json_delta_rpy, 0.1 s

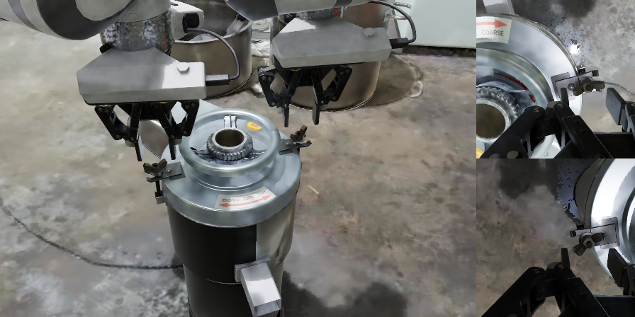R 458 -144 -6, 0 -2 -100, -2 100 -2, 44. L 398 79 -7, -2 0 -100, 3 100 0, 44. Camera -130 -3 428, 75 -5 -66, -8 -100 -1

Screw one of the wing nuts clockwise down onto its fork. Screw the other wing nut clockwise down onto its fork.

{"right": {"position": {"x": 0.4, "y": 0.1, "z": -0.2}, "rotation": {"roll": 0.0, "pitch": -0.1, "yaw": 11.4}, "grip": 0.51}, "left": {"position": {"x": -0.3, "y": -0.5, "z": 0.1}, "rotation": {"roll": 0.0, "pitch": 0.1, "yaw": 11.4}}}
